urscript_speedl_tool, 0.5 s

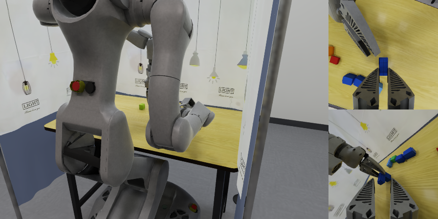R -15 459 1113, -45 25 86, 60 79 8, 60. L -54 468 1186, 0 100 -1, -100 0 5, 31. Camera 529, 0 38 93, 100 0 0

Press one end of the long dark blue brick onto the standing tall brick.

speedl(in_tool([0.000, 0.000, 0.000, 0.00, 0.00, 0.00]), a=5) # right
rq_move(127) # right
speedl(in_tool([0.001, 0.004, -0.016, 0.00, 0.01, 0.00]), a=5) # left
rq_move(255) # left
